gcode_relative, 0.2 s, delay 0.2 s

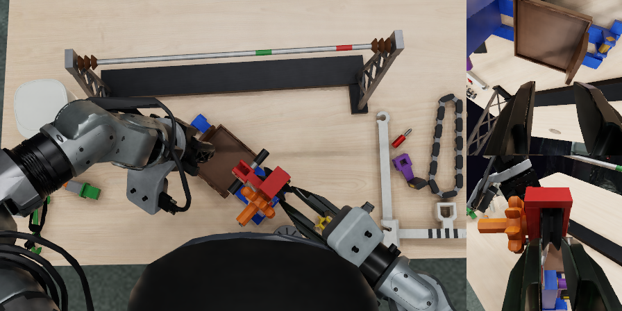R 172 -50 200, 63 74 -25, 76 -65 -2, 14. L 255 70 104, 16 -39 -91, 50 83 -26, 31. Camera 109 20 821, 18 0 -98, 2 -100 0

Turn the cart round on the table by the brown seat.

T1 G91 G1 X0.0 Y0.0 Z0.0 A0.0 B0.0 C0.0 S0.0
T2 G91 G1 X1.5 Y-1.5 Z-6.7 A3.7 B-1.2 C-2.6 S32.2
